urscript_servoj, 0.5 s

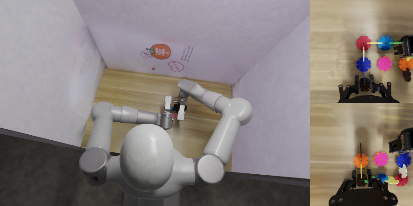R joints 87 28 -125 -74 -4 -43 54, 379 -174 39, -26 2 -97, 7 100 0, 21. L joints -63 4 104 -91 -134 -5 77, 330 -77 38, 31 -2 -95, -6 -100 0, 21. Camera 18 -10 1261, 32 1 -95, 3 -100 0
servoj([1.5206, 0.4916, -2.1861, -1.2991, -0.0782, -0.7435, 0.9507]) # right
rq_move(177) # right
servoj([-1.1064, 0.0642, 1.8115, -1.5969, -2.3451, -0.0789, 1.3510]) # left
rq_move(177) # left

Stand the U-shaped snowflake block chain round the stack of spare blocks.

servoj([1.6733, 0.5171, -2.1775, -1.3335, 0.0912, -0.8030, 1.0915]) # right
rq_move(174) # right
servoj([-1.3662, 0.0526, 1.8575, -1.7986, -2.5837, -0.2317, 1.3898]) # left
rq_move(175) # left
